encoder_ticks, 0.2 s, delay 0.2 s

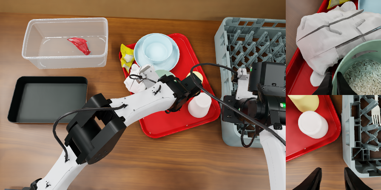R joints -5 70 67 -65 1 -2, 265 -269 207, 36 -3 -93, -7 -100 1, 28. L joints -49 136 106 -56 -42 -92, 386 -32 56, 54 39 -74, 66 -75 8, 8. Camera 27 -31 817, 40 2 -91, 5 -100 0
1991,2841,2806,1308,2055,2030,28,1494,3598,3256,1409,1567,1003,8

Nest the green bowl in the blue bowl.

1991,2841,2806,1308,2055,2030,28,1543,3376,3090,1509,1598,1183,1
